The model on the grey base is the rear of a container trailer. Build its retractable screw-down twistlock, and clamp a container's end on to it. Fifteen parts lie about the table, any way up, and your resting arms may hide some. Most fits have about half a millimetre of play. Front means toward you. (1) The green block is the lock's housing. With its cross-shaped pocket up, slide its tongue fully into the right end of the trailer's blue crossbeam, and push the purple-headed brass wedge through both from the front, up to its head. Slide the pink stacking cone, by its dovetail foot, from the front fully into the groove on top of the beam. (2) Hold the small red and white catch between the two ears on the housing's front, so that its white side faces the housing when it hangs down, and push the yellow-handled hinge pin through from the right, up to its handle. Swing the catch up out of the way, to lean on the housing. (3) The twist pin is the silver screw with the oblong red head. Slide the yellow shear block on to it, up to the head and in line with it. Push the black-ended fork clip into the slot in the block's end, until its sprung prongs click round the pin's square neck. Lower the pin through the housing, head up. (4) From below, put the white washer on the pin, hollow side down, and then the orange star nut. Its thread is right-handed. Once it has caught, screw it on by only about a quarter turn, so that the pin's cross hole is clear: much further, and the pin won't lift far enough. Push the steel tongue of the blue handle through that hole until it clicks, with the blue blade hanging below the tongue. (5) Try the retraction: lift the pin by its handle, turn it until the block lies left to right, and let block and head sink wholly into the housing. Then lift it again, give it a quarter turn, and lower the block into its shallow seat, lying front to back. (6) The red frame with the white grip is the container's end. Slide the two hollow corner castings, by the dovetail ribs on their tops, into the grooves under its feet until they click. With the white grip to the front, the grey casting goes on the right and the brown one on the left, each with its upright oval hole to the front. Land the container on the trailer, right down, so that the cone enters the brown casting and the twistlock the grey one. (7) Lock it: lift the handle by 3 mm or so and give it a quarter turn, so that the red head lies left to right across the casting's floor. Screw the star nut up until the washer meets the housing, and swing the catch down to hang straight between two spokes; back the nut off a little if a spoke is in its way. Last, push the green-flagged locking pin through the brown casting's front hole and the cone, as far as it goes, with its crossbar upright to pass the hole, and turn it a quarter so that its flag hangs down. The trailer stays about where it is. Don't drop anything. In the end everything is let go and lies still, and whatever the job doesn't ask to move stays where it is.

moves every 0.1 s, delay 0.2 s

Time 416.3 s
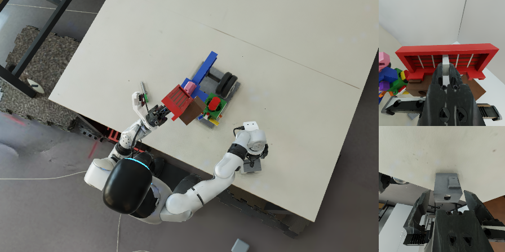C577 R559833292503597475600499509079e529782274 L491769331577455545482417448012e432824290

R502500508515503505500
R500501513526504510500
R497501517532503514500
R495497516537499515500
R491494518539495514500
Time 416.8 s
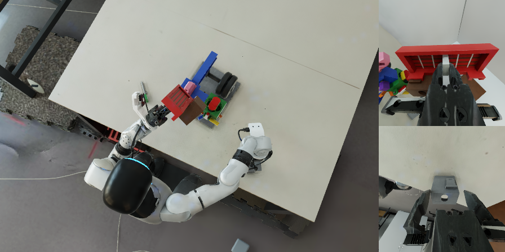C577 R561833293497600493600503503079e532782267 L491769331577455545482417448012e432824290

R489488514541490512500
R487483514542486509500
R490478506544487505500
R492475502546489503500
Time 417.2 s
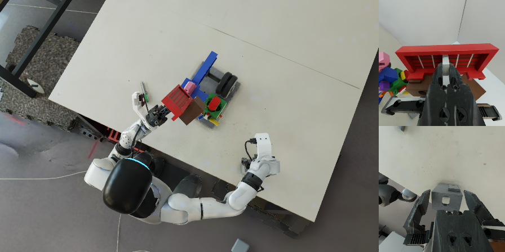C577 R560834291480591536598517513079e537783247 L491769331577455545482417448012e432824290

R498472491546496500500e491492453
R504469483546501497500e489494459
R510481474537509493500
R514492473529513490500
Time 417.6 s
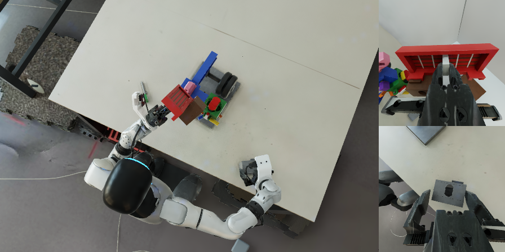C577 R558833284473571565596514525079e535784232 L491769331577455545482417448012e432824290

R511505487517514492500
R506515502509512495500
R503511505504508498500
R501507500501504499500
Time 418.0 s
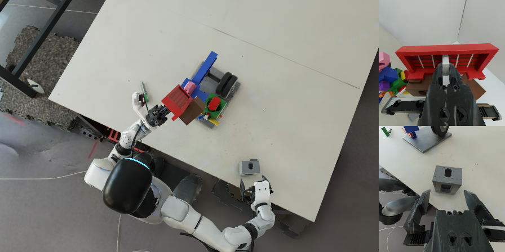C577 R560835276487551585599501514079e532786222 L491769331577455545482417448012e432824290

R503500497
R503499497
R503499497
R503499497
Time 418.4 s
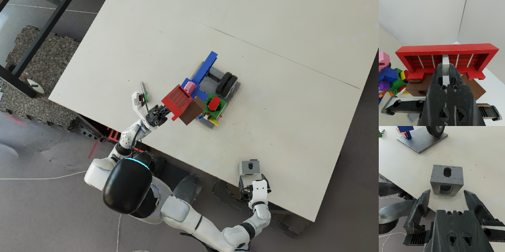C577 R560837278491550586599500511079e531789222 L491769331577455545482417448012e432824290

R503499498
R502498499
R502498500
hold
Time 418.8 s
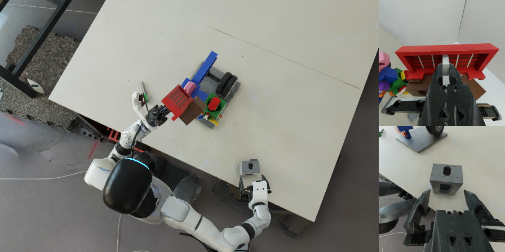C577 R560837277492550586600499510079e531789221 L491769331577455545482417448012e432824290

hold
hold
hold
R498503504500501500500
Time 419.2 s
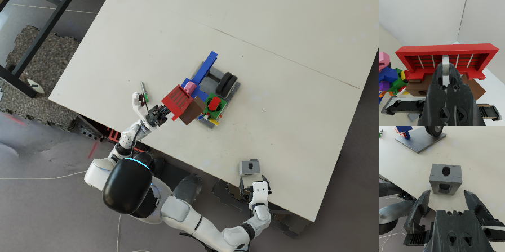C577 R560837277492549587600500509079e531789221 L491769331577455545482417448012e432824290

R497506507499503500500
R495510509499504500500
R493512509498504500500
R494512511
R495512513
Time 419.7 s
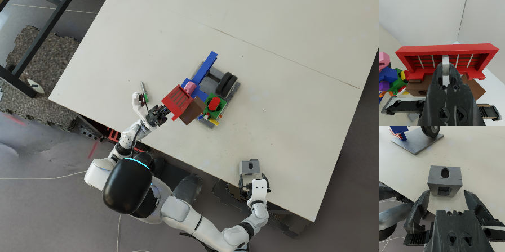C577 R560838279497549587600499504079e531789221 L491769331577455545482417448012e432824290

R497512514
R497513513
R497512509
R497510505
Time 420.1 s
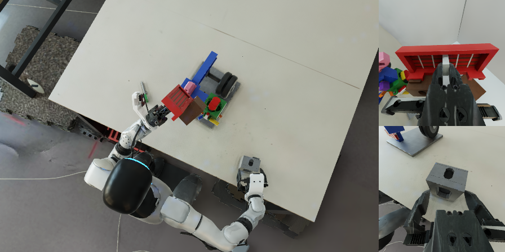C577 R559841286498548588600499502079e531792223 L491769331577455545482417448012e432824290

R498507502
R498504501
R498503500
R498503500
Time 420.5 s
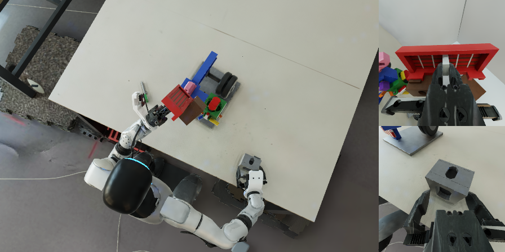C577 R559843287498549587600499502079e531793225 L491769331577455545482417448012e432824290

R498503499
R497503500
R498502500
hold
hold
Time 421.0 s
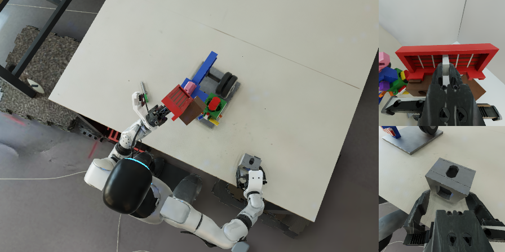C577 R559844287498550587600499502079e531793225 L491769331577455545482417448012e432824290

hold
hold
R500500500501500501460
R500500500501500501460
R500499500500500500460
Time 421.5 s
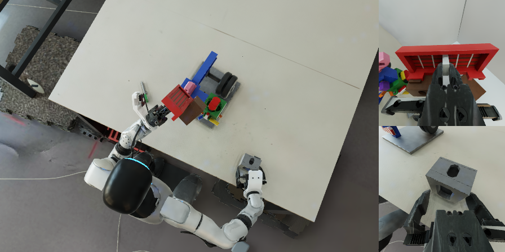C577 R559844287498550587600499503072e531794225 L491769331577455545482417448012e432824290

R499499500500499500460
R500500500500500500466
R501500499500500500477
R500500500500500500477
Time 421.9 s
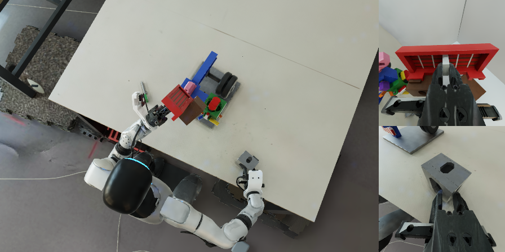C577 R559844287498550587600500503023e531794225 L491769331577455545482417448012e432824290

R500500500500500500477
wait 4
R500500500500500500540
R500500500500500500540
R500500500500500500540
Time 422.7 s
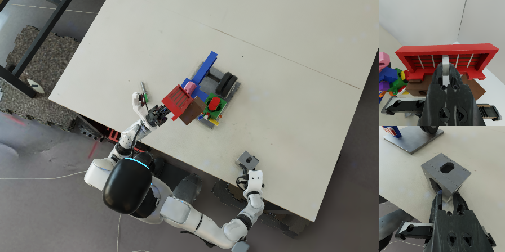C577 R559844287497550587600500503027e531794225 L491769331577455545482417448012e432824290

R500500500500500500533
R500500500500500500519
R500500500500500500508
hold
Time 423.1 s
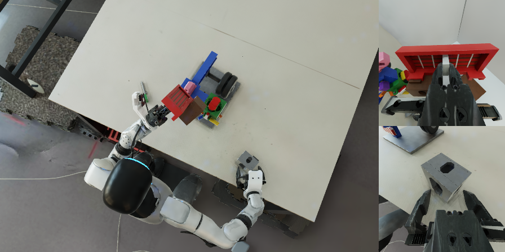C577 R559844287497550587600500503079e531794225 L491769331577455545482417448012e432824290

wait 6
R500495492
R501491484
R501487482
R502485487
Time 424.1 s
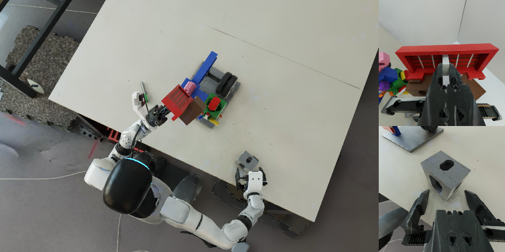C577 R559844283498552585600500503083e531792224 L491769331577455545482417448012e432824290

R501487490
R501490495
R501492495
R501493494
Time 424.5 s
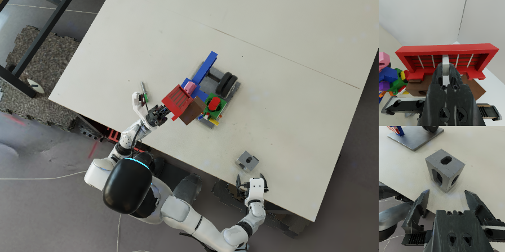C577 R559840279498551586600499503083e531789221 L491769331577455545482417448012e432824290

R502493493
R502493494
R502494494
R501494493
